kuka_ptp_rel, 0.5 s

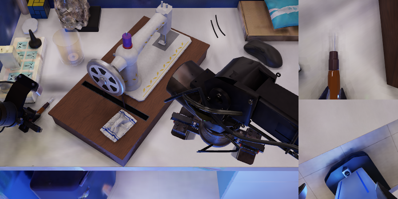R joints 33 89 86 -81 14 69, 262 -173 173, 18 -14 -97, -58 -82 1, 79. L joints 2 123 87 -23 23 38, 508 224 12, 43 -42 -80, -70 -72 1, 12. Camera 0 0 745, 56 -10 -82, -18 -98 -1

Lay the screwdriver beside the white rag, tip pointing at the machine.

R: GRIP(79.2)
L: PTP_REL {A1 -0.24, A2 -3.80, A3 4.99, A4 -9.10, A5 -0.14, A6 -0.31}
L: GRIP(0.0)
